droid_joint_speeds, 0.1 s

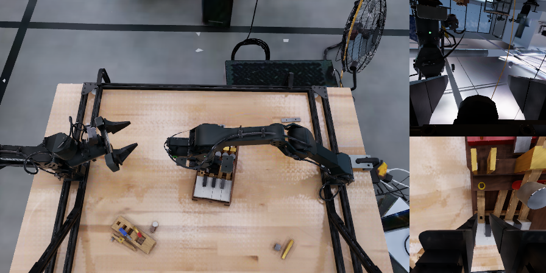R joints 0 137 124 -77 -2 97, 3 6 74, -1 0 -100, -14 -99 0, 21. L joints -2 1 1 5 -26 -6, 62 234 212, 40 -91 9, 91 38 -16, 80. Camera -321 20 1040, 42 -1 -91, 1 -100 2

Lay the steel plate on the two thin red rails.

[0.08, -0.90, -0.92, 0.06, 0.18, -0.01, 0.74, 0.00, 0.00, 0.00, 0.00, 0.00, 0.00, 0.00]
